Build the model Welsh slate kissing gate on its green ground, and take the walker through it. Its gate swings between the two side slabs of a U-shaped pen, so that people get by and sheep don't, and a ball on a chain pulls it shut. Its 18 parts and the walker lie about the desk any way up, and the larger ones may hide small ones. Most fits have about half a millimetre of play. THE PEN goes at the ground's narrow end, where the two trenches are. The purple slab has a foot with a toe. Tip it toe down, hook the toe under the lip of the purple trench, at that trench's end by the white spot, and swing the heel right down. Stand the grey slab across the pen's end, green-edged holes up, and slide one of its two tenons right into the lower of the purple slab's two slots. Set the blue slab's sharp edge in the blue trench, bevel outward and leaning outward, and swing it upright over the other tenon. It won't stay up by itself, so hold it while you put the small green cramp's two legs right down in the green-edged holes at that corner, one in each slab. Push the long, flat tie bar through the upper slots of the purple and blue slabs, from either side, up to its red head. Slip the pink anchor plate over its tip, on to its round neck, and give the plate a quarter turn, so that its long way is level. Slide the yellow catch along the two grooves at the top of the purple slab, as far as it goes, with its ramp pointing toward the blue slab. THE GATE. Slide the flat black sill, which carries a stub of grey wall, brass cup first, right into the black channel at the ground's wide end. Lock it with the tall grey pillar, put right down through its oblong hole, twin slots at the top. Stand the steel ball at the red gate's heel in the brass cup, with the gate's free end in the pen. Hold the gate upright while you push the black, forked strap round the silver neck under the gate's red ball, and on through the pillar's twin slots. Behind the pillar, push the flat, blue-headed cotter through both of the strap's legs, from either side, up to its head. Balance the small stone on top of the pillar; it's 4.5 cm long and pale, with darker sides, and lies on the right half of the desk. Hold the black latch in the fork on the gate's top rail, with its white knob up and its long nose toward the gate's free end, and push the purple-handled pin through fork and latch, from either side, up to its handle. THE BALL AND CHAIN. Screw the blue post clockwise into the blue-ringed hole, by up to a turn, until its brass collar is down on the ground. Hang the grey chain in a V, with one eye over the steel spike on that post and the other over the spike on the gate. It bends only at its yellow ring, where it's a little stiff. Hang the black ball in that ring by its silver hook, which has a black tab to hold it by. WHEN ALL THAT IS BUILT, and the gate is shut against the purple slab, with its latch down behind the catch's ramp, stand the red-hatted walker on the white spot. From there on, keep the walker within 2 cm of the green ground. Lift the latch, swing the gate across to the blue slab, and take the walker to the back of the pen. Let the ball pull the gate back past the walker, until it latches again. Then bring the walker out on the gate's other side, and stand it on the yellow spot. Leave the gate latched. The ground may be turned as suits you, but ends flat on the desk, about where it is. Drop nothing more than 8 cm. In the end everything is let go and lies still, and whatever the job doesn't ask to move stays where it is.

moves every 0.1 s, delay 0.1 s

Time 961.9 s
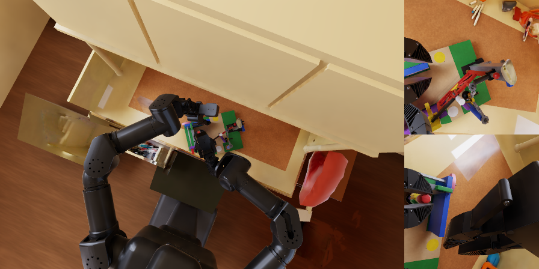C583 R497747282473571565593501538015e573683186 L510738297547588495484503401023e417672247

L487500507
L486500507
L485500507
L490500505e492506500
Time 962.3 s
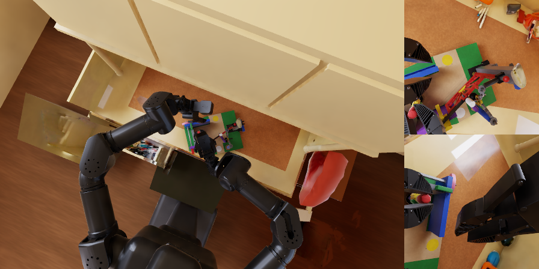C583 R497747282473571565593501538015e573683186 L504738300547588495484503401023e414672247

L490500504e492506500
L490502503
L486502506
L486502506
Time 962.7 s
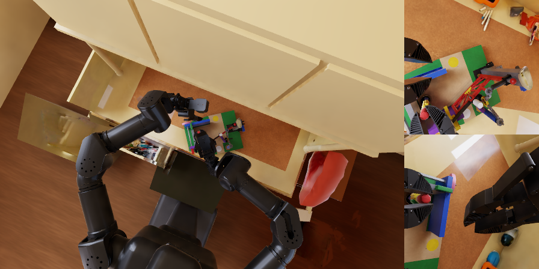C583 R498747282473571565593501538015e573683186 L500738302547588495484503401023e411674247

L485501507
L486501507
L488500507
R504500502 L487500506
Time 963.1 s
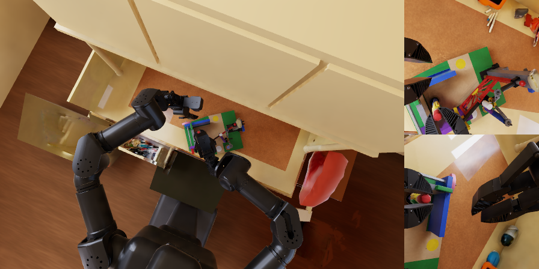C583 R498747282473571565593501538015e573683186 L495738304547588495484503401023e408674246

R509500505500499499490 L486500507
R512500506 L486500507
R508499505 L490500505
R508500505 L495500503
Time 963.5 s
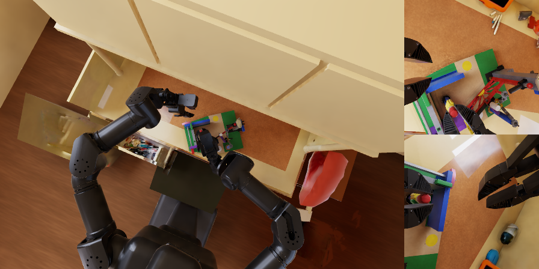C583 R501747283473571565592500539015e573682186 L490738306547588495484503401023e405674246

R510500507 L498501501
R512500508
R512500508
R512500508501502500490
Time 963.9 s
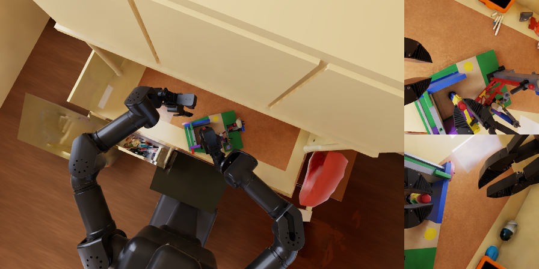C583 R504747286473571565592500539015e574682186 L489738306547588495484503401023e405674246

R512500508
R511500508500503500490
R512501508499505500490
R508501505500504500490
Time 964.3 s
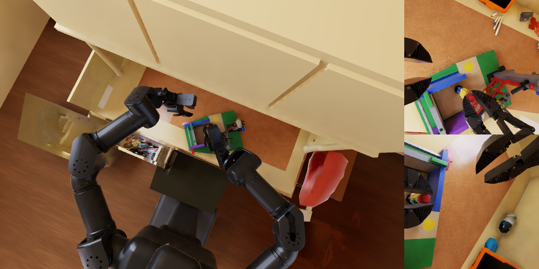C583 R510746289476571566594499535015e574682185 L489738306547588495484503401023e405674246

R505500504500504500490
R506501504500506500490
R506500505500507501490
R503501504500507501490
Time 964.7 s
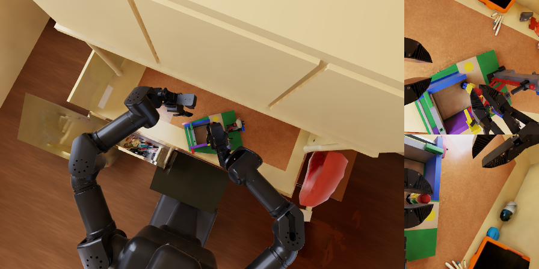C583 R514746291481571568596499528015e574682186 L489738307547588495484503401023e405674246

R503501504500507500490
R502501503500506501490
R502501504500506501490
R503501504499507501490
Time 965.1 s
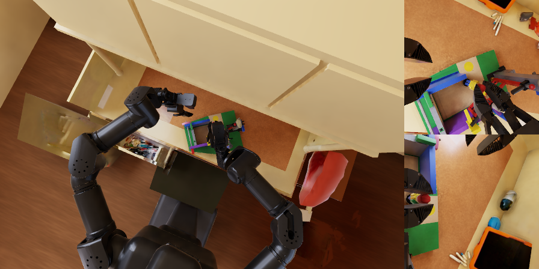C583 R517746293488571570598499518015e573683186 L489738307547588495484503401023e405674246

R501501503499506501490
R502500504500506500490
R501501504500507500490
R500501504500507501490
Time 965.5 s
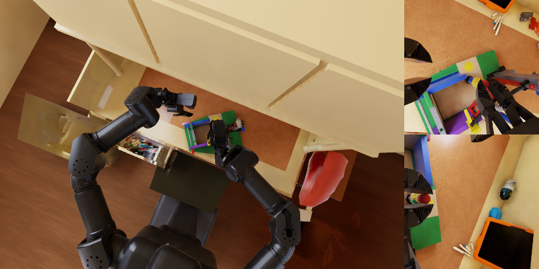C583 R519746295496571570600499508015e572684188 L489738307547588495484503401023e405674246

R500501504500506501490
R501501504500506500490
R501501505500507501490
R500502505500507501490
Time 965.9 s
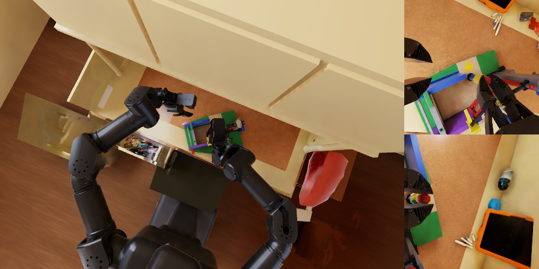C583 R520746297502571571600499498015e569686189 L489738307547588495484503401023e405674246

R500502505500507500490
R499501506499506501490
R499501506499506501490
R500501507500505500490
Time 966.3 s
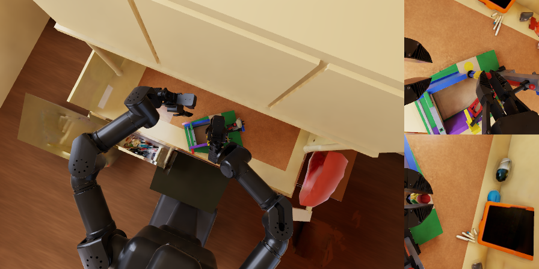C583 R521746299509571570599499488015e566687191 L489738307547588495484503401023e405674246

R498502505500504501490
R499502504500504501490
R498501504
R497501504500502500490
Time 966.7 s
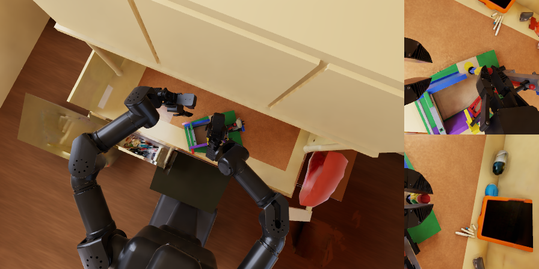C583 R522746302513571570598499482015e564688193 L489738307547588495484503401023e405674246

R498501504
R497502503499501501490
R498502503499502501490
R498501502
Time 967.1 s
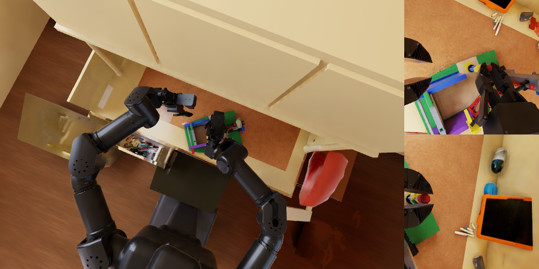C583 R522746303515571569598499480015e562688194 L489738307547588495484503401023e405674246

R497501502
R498501501
R497502501500501500490
R497503501e497507501
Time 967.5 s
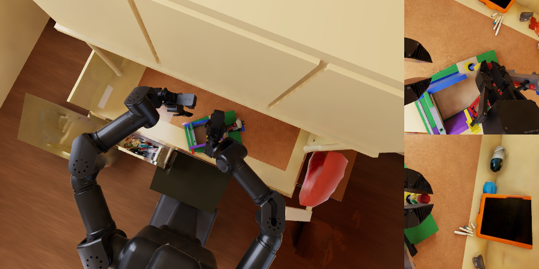C583 R522746304516571569598499478015e561688195 L489738307547588495484503401023e405674246

R497504501
R498504501
R497502501
R497503500
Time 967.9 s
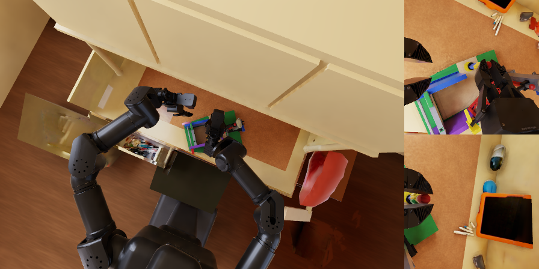C583 R522747305517571569597499477015e560689195 L489738307547588495484503401023e405674246

R497504499
R497504499
R497504500
R497503500
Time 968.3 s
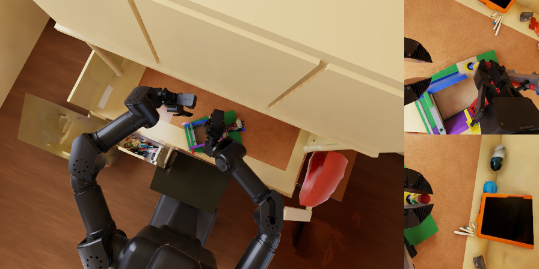C583 R522747305517571569597499478015e560690195 L489738307547588495484503401023e405674246

R498503499
R498502499
R498502499
R498502499
R498502499
R498501500
hold
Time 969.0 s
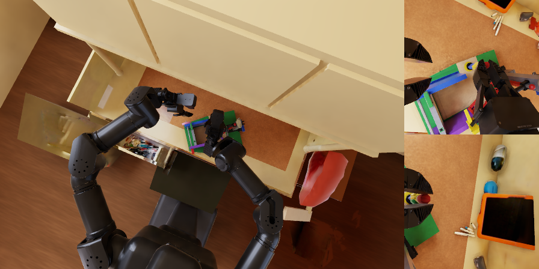C583 R522748305516571569597499478015e559690195 L489738307547588495484503401023e405674246

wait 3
R499501500
hold
R499502500
R499502500
R499502499
R499502499
hold
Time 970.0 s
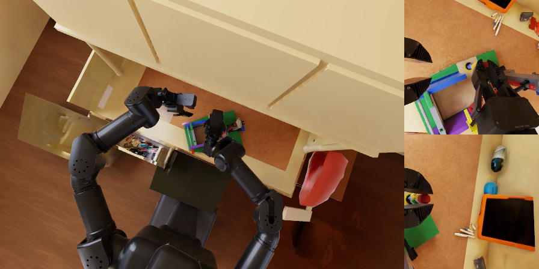C583 R521748305516571569597499478015e559690195 L489738307547588495484503401023e405674246

R499502499
R499502499
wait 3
R500501499500501500514
R500501499500501500513
R500501499500500500512
R500496501500500500505
R500496502
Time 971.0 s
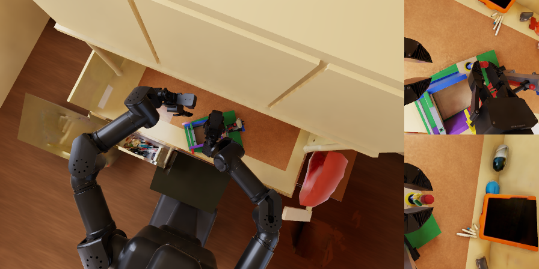C583 R521750305517571568597499477026e559691195 L489738307547588495484503401023e405674246

R501496502
R501498501
hold
R500495497
R499491492
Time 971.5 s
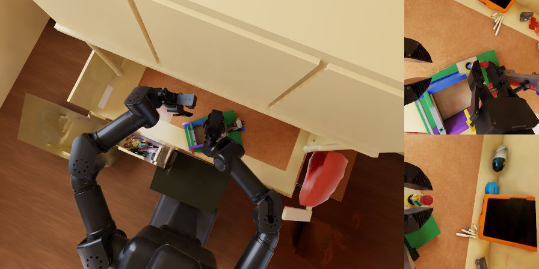C583 R521749305517571568597499477027e559690195 L489738307547588495484503401023e405674246

R498492493
R497492493
R498491491
R498489490
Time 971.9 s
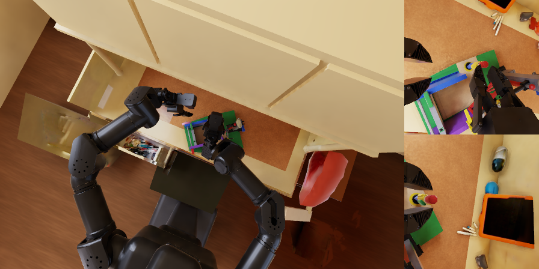C583 R520746302517571568597499477027e561690194 L489738307547588495484503401023e405674246

R497490490
R497491491
R497490491
R497489490
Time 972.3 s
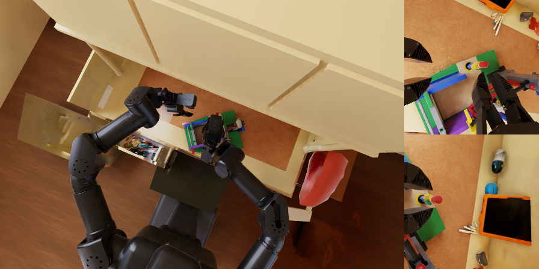C583 R519742298517571568597499477027e564688193 L489738307547588495484503401023e405674246

R497489490
R497490490
R497489490
R498492493
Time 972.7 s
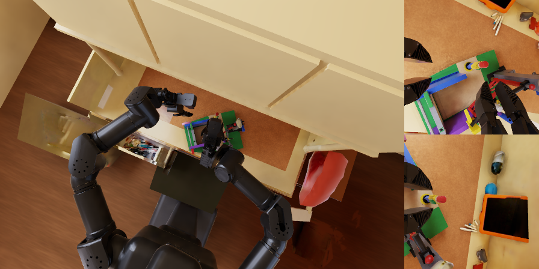C583 R518737294517571568597499477027e566687191 L489738307547588495484503401023e405674246

R498492493
R498492491
R497490491
R499495495
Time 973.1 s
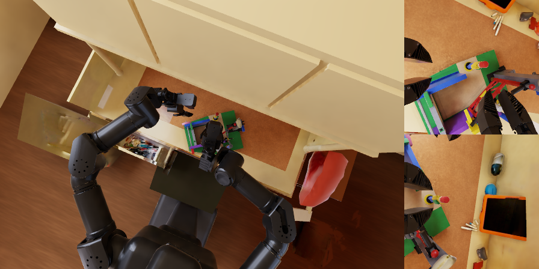C583 R517734290517571568597499477027e568686190 L489738307547588495484503401023e405674246

R500498499
hold
hold
hold
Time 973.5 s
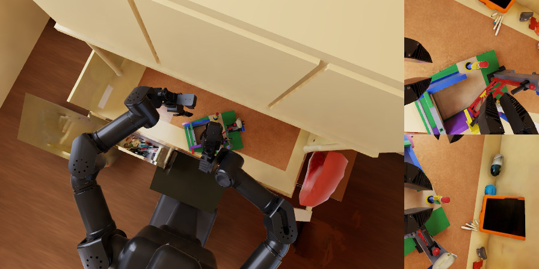C583 R517733290517571568597499477027e568686190 L489738307547588495484503401023e405674246

hold
hold
hold
hold
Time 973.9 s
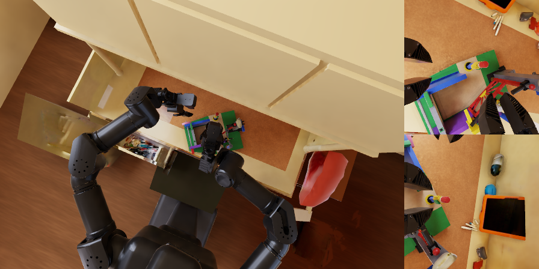C583 R517733290517571568597499477027e568686190 L489738307547588495484503401023e405674246

hold
hold
hold
hold
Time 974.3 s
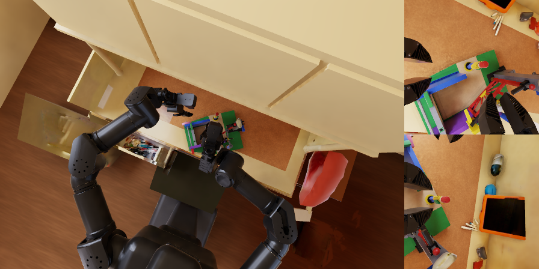C583 R517733290517571568597499477027e568686190 L489738307547588495484503401023e405674246

hold
hold
hold
hold
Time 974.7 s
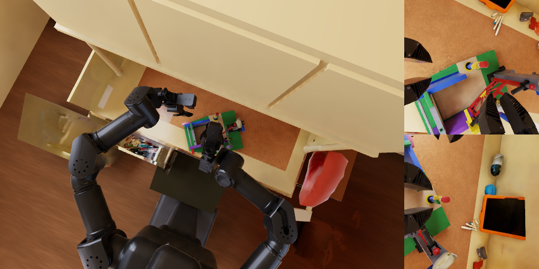C583 R517733290517571568597499477027e568686190 L489738307547588495484503401023e405674246

done
